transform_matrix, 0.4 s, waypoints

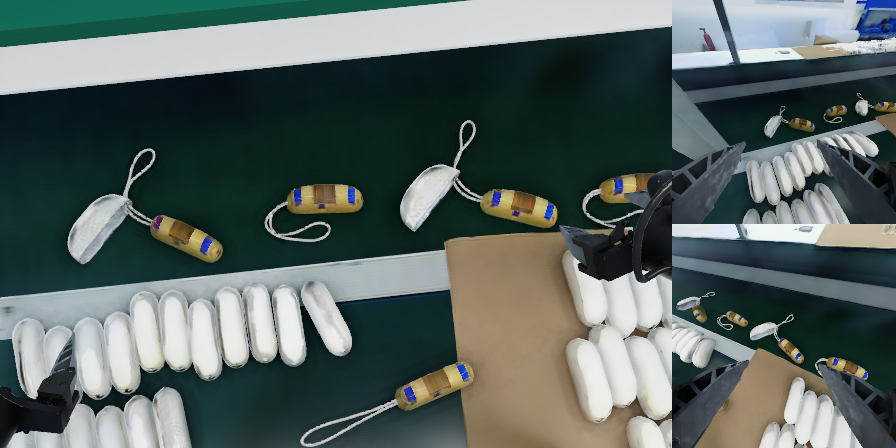R 424 -268 178, 58 31 -75, 36 -93 -11, 82. L 353 307 207, 78 -20 -59, -24 -97 1, 83. Camera 163 37 1001, 32 -4 -95, -12 -99 0
right matrix: 0.730 0.355 0.584 0.424 0.204 -0.929 0.310 -0.268 0.653 -0.107 -0.750 0.178; gripper: 0.082
left matrix: 0.570 -0.245 0.784 0.353 -0.138 -0.970 -0.202 0.307 0.810 0.007 -0.586 0.207; gripper: 0.083

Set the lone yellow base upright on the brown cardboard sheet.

right matrix: 0.601 0.652 0.462 0.487 0.400 -0.746 0.532 -0.155 0.692 -0.135 -0.709 0.102
